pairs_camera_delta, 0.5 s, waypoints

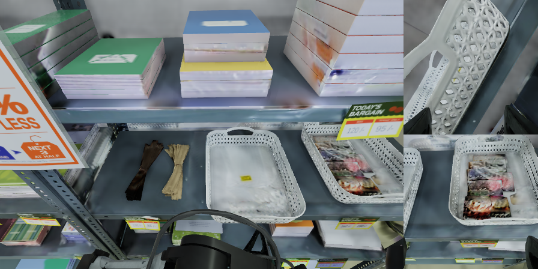R 438 111 352, 0 -17 99, 100 2 1, 98. L 159 269 499, 28 -64 72, 52 73 45, 59. Camera 557, -2 -74 -67

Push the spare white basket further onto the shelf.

R: position x=+0 y=+0 z=+0 | L: position x=-6 y=-11 z=+6 rotation rx=-13.5 ry=+29.0 rz=-35.2 grip=+1
